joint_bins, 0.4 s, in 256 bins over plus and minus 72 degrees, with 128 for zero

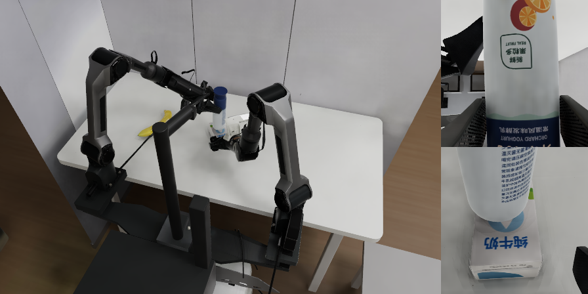R joints 50 115 -29 19 -53 -6, 292 -30 77, 71 50 -50, 58 -82 0, 96. L joints -18 107 -60 -85 47 -55, 344 15 170, 16 -84 -51, 98 19 0, 49. Camera -629 -276 1030, 66 19 -73, 28 -96 0

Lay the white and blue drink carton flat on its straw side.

128 128 128 128 128 128 246 128 131 129 125 128 133 108
